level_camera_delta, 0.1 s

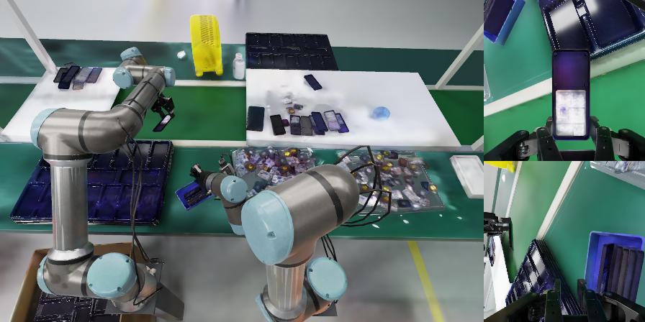R -159 906 541, -52 67 53, 47 74 -48, 26. L -327 936 895, 34 91 -22, -88 39 27, 52. Camera 1039, 2 82 57, 100 -3 0

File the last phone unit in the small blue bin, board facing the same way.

R500500500500500500499 L580496412496518487483
